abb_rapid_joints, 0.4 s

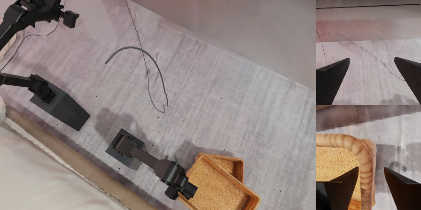R joints -89 148 55 13 2 98, -1 -584 220, -3 -18 -98, 13 98 -18, 48. L joints 1 70 74 -44 1 1, 353 254 737, 77 0 -64, 0 -100 0, 86. Camera -41 -469 1539, 27 17 -95, 54 -84 0
T_ROB_R: MoveAbsJ [-89.3,148.4,55.2,13.5,1.8,97.8], vmax, fine, tool0;
T_ROB_R: g_MoveTo 47.6;
T_ROB_L: MoveAbsJ [0.8,69.7,73.6,-43.6,0.8,0.7], vmax, fine, tool0;
T_ROB_L: g_MoveTo 86.0;

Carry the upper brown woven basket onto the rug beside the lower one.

T_ROB_R: MoveAbsJ [-89.4,149.8,56.3,13.7,1.8,97.8], vmax, fine, tool0;
T_ROB_R: g_MoveTo 0.0;
